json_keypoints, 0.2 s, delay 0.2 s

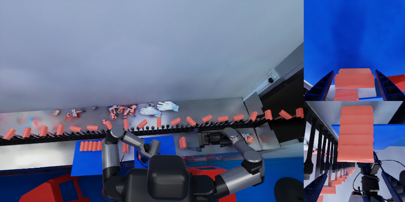R 303 -227 154, 0 85 -53, -100 -3 -6, 101. L 211 112 39, 1 29 -96, -99 12 2, 76. Camera 58 26 1291, 45 2 -89, 2 -100 -1
{"right": {"points": [302.2, -329.1, 217.2, 363.0, -225.5, 157.0, 242.3, -229.2, 150.2]}, "left": {"points": [208.9, 76.5, 153.4, 163.0, 117.3, 39.7, 258.3, 105.8, 37.7]}}

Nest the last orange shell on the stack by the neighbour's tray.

{"right": {"points": [301.9, -330.6, 223.1, 362.8, -226.8, 162.9, 241.3, -230.5, 156.6]}, "left": {"points": [209.6, 68.5, 147.6, 168.2, 113.3, 34.3, 260.6, 102.1, 34.3]}}
